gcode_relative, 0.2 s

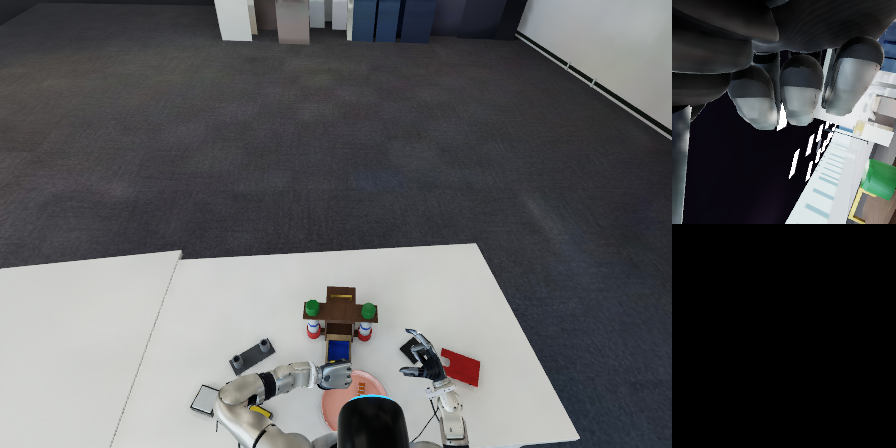R 252 -134 258, 20 98 5, -91 20 -35, 75, tips -23 -49 126, -21 -145 121, -1 -82 78, 13 -84 73, 29 -89 66. L 261 23 82, 32 -15 -94, -19 -98 9, 17, tips 22 76 131, 19 105 130, 20 80 82, 32 83 75, 44 86 63. Camera -127 66 1125, 68 -3 -73, -1 -100 3

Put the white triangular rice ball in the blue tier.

T1 G91 G1 X0.0 Y0.0 Z0.0 A0.0 B0.0 C0.0 S77.1
T2 G91 G1 X18.6 Y4.5 Z12.8 A1.1 B0.3 C11.7 S0.0
